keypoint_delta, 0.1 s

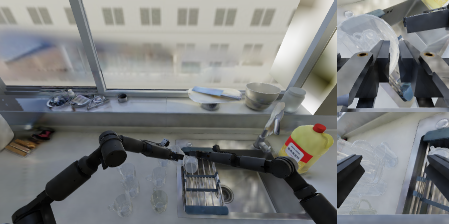R 136 639 466, -64 54 54, 74 61 27, 75. L 48 606 435, 69 66 30, 65 -37 -66, 10. Base. Camera 805, 0 63 78, 100 0 0

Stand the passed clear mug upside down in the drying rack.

R505503497496479509492501496 L491505501509483509522480495 B500500500
